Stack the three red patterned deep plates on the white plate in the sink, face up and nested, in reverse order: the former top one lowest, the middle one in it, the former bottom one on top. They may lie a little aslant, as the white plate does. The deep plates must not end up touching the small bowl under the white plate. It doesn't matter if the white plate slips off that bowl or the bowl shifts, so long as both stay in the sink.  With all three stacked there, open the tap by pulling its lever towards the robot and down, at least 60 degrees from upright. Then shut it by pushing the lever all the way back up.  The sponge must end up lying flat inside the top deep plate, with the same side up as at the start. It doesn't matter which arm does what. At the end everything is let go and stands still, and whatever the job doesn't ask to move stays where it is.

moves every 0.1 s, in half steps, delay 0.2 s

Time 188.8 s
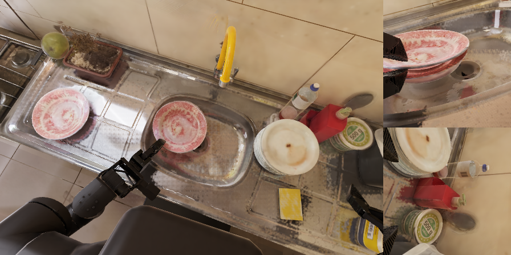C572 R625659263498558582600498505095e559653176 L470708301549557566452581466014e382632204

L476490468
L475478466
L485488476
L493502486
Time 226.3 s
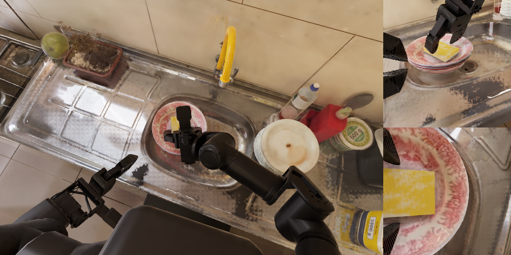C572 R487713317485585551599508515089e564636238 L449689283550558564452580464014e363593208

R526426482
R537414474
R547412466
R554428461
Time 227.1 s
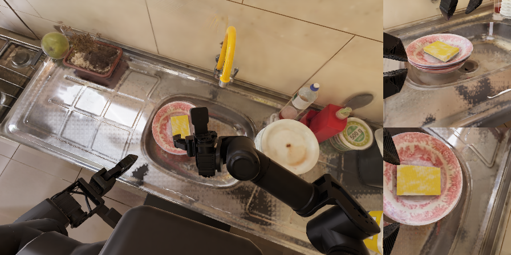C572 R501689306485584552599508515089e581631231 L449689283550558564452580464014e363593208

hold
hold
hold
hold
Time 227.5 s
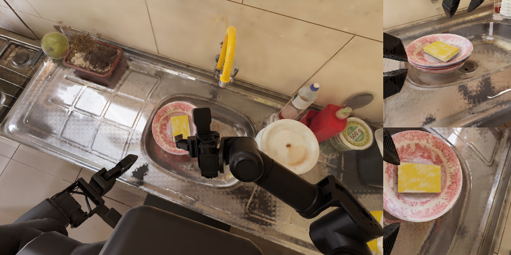C572 R501689306485584552599508515089e582631231 L449689283550558564452580464014e363593208

hold
hold
hold
hold
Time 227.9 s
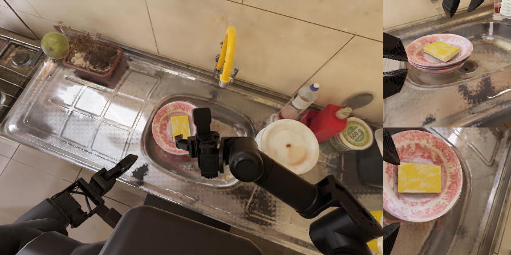C572 R501689306485584551599508515089e582631230 L449689283550558564452580464014e363593208

hold
hold
hold
hold
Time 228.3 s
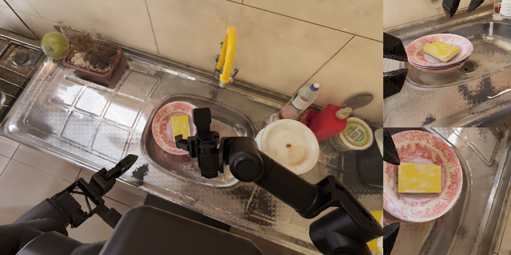C572 R501689306485584551599508515089e582631230 L449689283550558564452580464014e363593208

done
